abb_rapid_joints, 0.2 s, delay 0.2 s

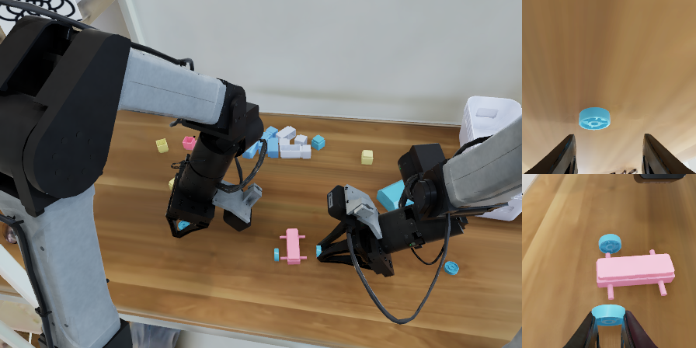R joints 11 100 37 -16 -59 -76, 228 -38 25, -7 86 -50, 100 7 -2, 17. L joints -20 106 65 -64 -23 61, 263 204 29, -9 45 -89, -99 -11 5, 43. Camera -108 -13 554, 67 13 -73, 13 -99 -6
T_ROB_R: MoveAbsJ [11.2,99.8,36.9,-16.1,-59.0,-76.0], vmax, fine, tool0;
T_ROB_R: g_MoveTo 16.9;
T_ROB_L: MoveAbsJ [-20.4,106.2,64.6,-63.7,-23.1,60.6], vmax, fine, tool0;
T_ROB_L: g_MoveTo 42.7;

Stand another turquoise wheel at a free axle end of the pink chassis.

T_ROB_R: MoveAbsJ [12.0,99.7,37.5,-16.2,-60.9,-76.2], vmax, fine, tool0;
T_ROB_R: g_MoveTo 11.8;
T_ROB_L: MoveAbsJ [-20.4,106.4,65.8,-63.6,-24.3,60.9], vmax, fine, tool0;
T_ROB_L: g_MoveTo 43.4;
